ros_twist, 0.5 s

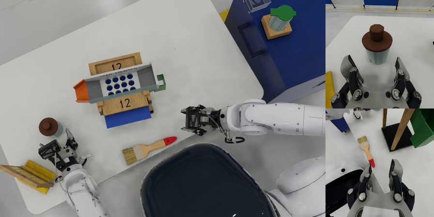R 322 -139 152, 47 68 -57, 82 -57 0, 50. L 534 282 42, 97 0 -26, 0 -100 1, 99. Camera 195 26 1299, 17 -11 -98, -52 -85 0

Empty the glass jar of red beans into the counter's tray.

right_twist: {linear: {x: 0.000, y: 0.000, z: 0.000}, angular: {x: 0.00, y: 0.00, z: 0.00}}
right_gripper: {position: 0.050}
left_twist: {linear: {x: 0.049, y: 0.000, z: -0.014}, angular: {x: 0.00, y: 0.00, z: 0.00}}
left_gripper: {position: 0.100}
